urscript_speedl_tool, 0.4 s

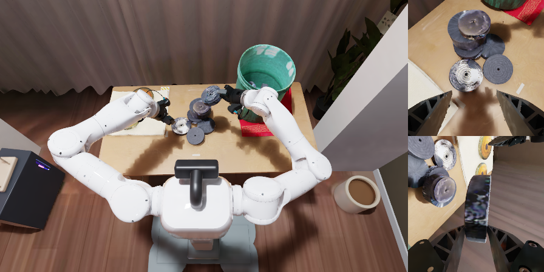R 61 917 714, -65 51 56, -55 -83 11, 26. L -189 1037 662, 36 88 30, 64 0 -77, 58. Camera 1238, -2 88 47, 100 2 0

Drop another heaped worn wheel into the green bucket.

speedl(in_tool([-0.177, 0.050, -0.123, -0.05, -0.30, 0.14]), a=5) # right
rq_move(255) # right
speedl(in_tool([0.000, 0.000, 0.000, 0.00, 0.00, 0.00]), a=5) # left
rq_move(71) # left
